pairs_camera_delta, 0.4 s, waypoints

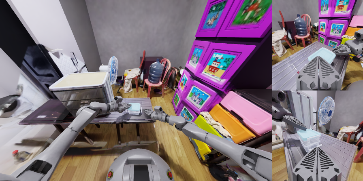R 75 203 777, -71 -9 69, 65 -45 61, 0. L -56 148 751, 64 8 77, 67 44 -60, 0. Base. Camera 658, -1 -81 -58

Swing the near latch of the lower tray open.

R: position x=+3 y=-1 z=-2 rotation rx=-0.6 ry=+0.1 rz=-0.2 | L: position x=+0 y=+4 z=+0 rotation rx=-0.8 ry=+0.2 rz=+0.1 | base forward=+0 left=+0 turn_left=+0.0
